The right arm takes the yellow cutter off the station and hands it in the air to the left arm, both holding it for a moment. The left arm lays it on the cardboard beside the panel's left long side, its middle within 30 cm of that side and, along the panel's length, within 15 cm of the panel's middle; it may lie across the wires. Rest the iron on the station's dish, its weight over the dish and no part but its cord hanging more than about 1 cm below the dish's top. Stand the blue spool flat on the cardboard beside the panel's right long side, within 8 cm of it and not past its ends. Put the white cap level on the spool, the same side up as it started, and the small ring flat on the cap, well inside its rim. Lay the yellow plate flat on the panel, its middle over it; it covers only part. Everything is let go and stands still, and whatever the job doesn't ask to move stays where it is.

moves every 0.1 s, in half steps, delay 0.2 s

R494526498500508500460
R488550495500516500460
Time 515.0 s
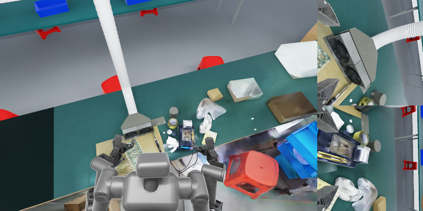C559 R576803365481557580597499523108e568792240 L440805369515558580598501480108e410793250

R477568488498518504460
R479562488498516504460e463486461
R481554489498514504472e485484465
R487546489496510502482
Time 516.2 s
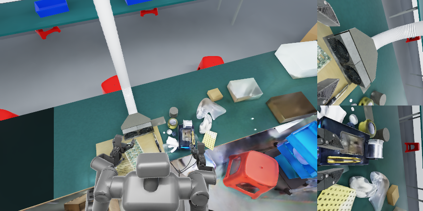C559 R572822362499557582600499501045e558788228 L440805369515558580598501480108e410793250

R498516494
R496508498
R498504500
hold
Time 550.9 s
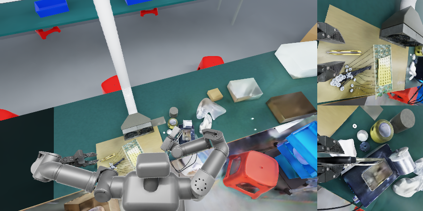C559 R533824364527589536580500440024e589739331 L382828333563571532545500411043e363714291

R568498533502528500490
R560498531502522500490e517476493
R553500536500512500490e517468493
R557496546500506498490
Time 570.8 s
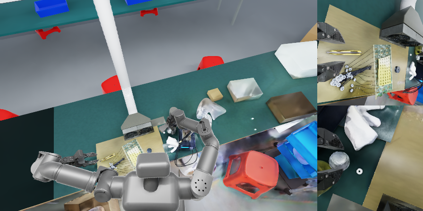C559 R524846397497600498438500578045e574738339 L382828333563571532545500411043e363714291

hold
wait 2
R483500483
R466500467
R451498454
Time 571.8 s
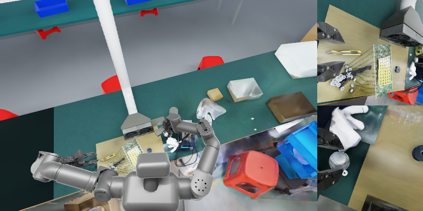C559 R515846388498600498439500579045e575738339 L382828333563571532545500411043e363714291

R445496452e490514501
R447496452e488518501
R444500446
R446498448
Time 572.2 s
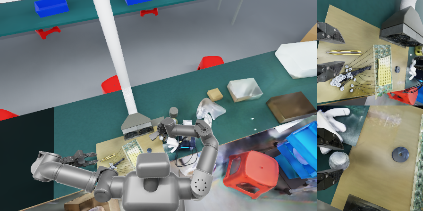C559 R506845379498600498439500579045e572739340 L382828333563571532545500411043e363714291

R446498448
R446498448
R446498450
R448500450
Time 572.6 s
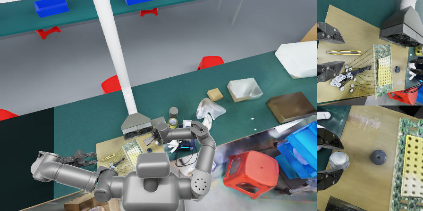C559 R495845369498600498439500579045e568741341 L382828333563571532545500411043e363714291

R446500448e466530499
R448500448e468532498
R459518457
R470534470
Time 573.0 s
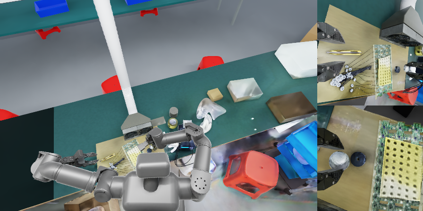C559 R485844359498600499438500579045e561745341 L382828333563571532545500411043e363714291

R485534485
R497526492
R500512500500500500516
R500506500500500500516
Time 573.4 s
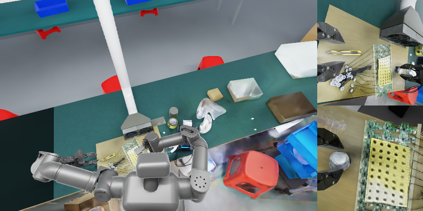C559 R480849354497600498438500579045e556750340 L382828333563571532545500411043e363714291

R498502500500500500512
R498502500500500500505
hold
hold
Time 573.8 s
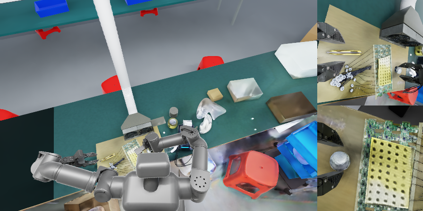C559 R480850354497600498438500579058e556751340 L382828333563571532545500411043e363714291

hold
R500480500
R500460500
R500448504e514486503
R500450504e514488501
R498474502
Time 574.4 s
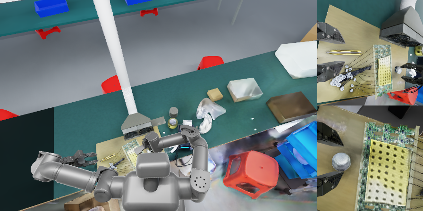C559 R480846354498600498438500579059e557749341 L382828333563571532545500411043e363714291

R498490504
R502496502
hold
hold
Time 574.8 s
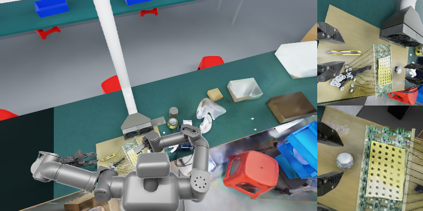C559 R480841354497600498438500579059e558748341 L382828333563571532545500411043e363714291

hold
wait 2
R515502519500502500468
R529504538500506500468
R542504555500510500476
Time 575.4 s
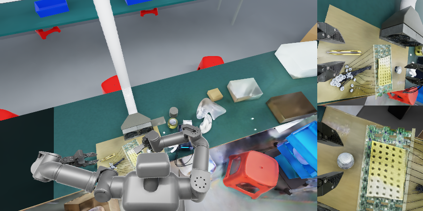C559 R480841354497600498438500579056e559748341 L382828333563571532545500411043e363714291

R544504557500512500492
R542504553500512500500
R540504553500510500500
R542504557500510500500
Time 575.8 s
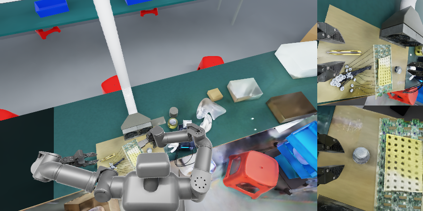C559 R488842364497600498444500583029e564747340 L382828333563571532545500411043e363714291

R544504557500510500500
R544506555500510500500e519508491
R544506557500512500500e515510493
R542508551500512500500
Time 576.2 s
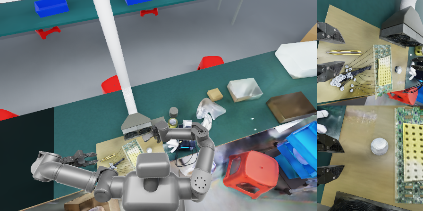C559 R497842376497600498449500586029e568746339 L382828333563571532545500411043e363714291

R539506547500510500500
R533506541500508500500
R529506534500506500500
R522506526498504500500
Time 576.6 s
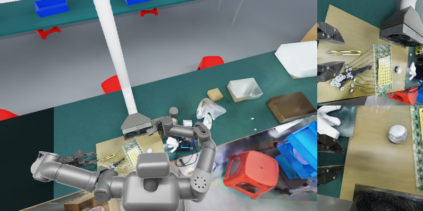C559 R505843386497600499455499589029e570747338 L382828333563571532545500411043e363714291

R519504519498504500500
R513504517
R509504513500504500500
R509502511
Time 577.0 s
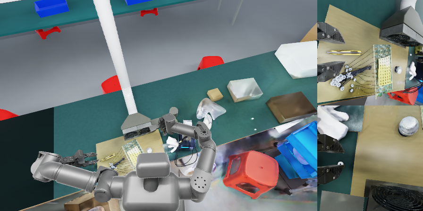C559 R509844392497600499458500591029e571746338 L382828333563571532545500411043e363714291

R505502508
R505504508
R505504508500502500500
R506504506
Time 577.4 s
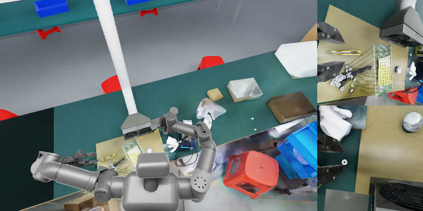C559 R511844394497600499460500592029e570746338 L382828333563571532545500411043e363714291

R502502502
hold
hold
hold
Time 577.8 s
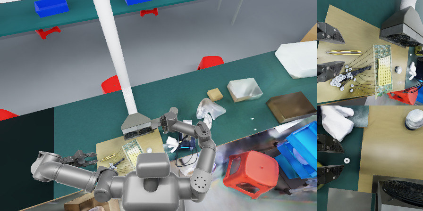C559 R512844396497600499461499592029e570747338 L382828333563571532545500411043e363714291

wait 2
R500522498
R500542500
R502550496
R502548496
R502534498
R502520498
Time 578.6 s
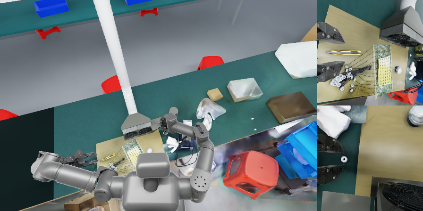C559 R512851396496600499461499592029e568750338 L382828333563571532545500411043e363714291

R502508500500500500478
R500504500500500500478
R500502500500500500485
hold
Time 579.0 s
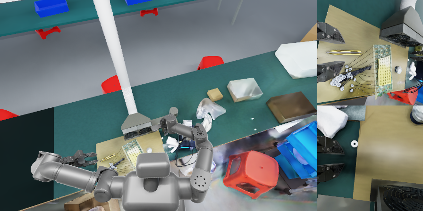C559 R512855395496600499461500592016e567752338 L382828333563571532545500411043e363714291

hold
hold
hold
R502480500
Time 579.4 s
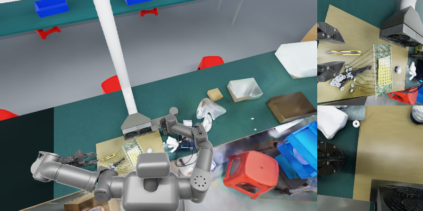C559 R512855395496600499461500592005e567752338 L382828333563571532545500411043e363714291

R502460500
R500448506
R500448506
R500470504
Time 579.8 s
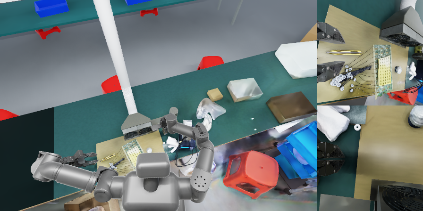C559 R512851395497600498460500592005e568750338 L382828333563571532545500411043e363714291

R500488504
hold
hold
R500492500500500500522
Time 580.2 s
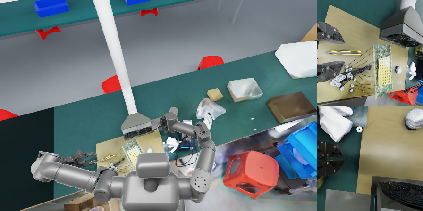C559 R512846395496600499460500592005e570747338 L382828333563571532545500411043e363714291

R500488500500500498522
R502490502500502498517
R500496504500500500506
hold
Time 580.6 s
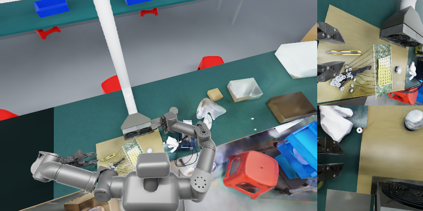C559 R512845395497600499461500592023e570747338 L382828333563571532545500411043e363714291

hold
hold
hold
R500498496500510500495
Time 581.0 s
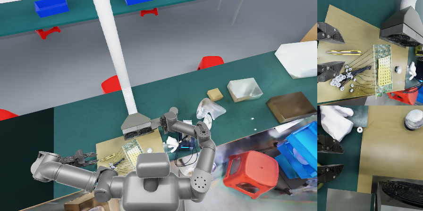C559 R512845396497600498461500592026e570747338 L382828333563571532545500411043e363714291

R501500490500520500495
R497502482500528500500
R498504478500534500500
R496502478500536502500
R494502475498536502500
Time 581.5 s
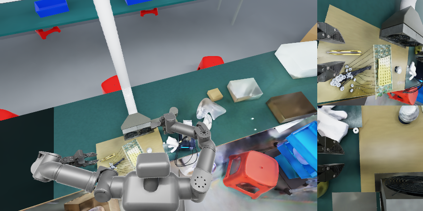C559 R513844394497600499477500597022e570748338 L382828333563571532545500411043e363714291

R494502475498538500500
R492502477500538500500
R492504475500536502500
R492504475500536502500
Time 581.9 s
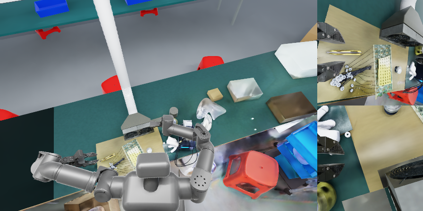C559 R513844390498600500505500600022e568752337 L382828333563571532545500411043e363714291

R492504475498538502500
R490504473498538502500
R494504475500538502500
R494504475498538502500
